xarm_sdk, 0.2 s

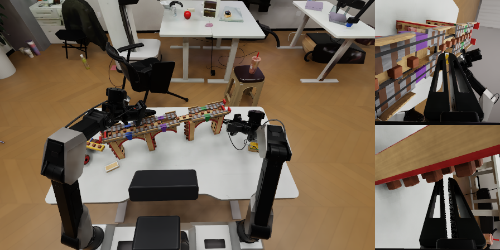R 511 -293 86, 67 66 -34, 56 -16 81, 6. L 446 73 237, 50 -73 -47, 20 -43 88, 3. Camera -86 -54 804, 62 -4 -78, -4 -100 1
right.set_servo_cartesian([511.3, -293.3, 85.7, 112.5, -28.6, 123.0])
right.set_gripper_position(51)
left.set_servo_cartesian([445.6, 73.2, 237.3, 117.8, -4.2, 32.5])
left.set_gripper_position(24)

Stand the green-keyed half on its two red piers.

right.set_servo_cartesian([508.6, -280.9, 84.8, 112.5, -28.5, 123.2])
right.set_gripper_position(43)
left.set_servo_cartesian([445.5, 73.5, 237.1, 117.8, -4.3, 32.6])
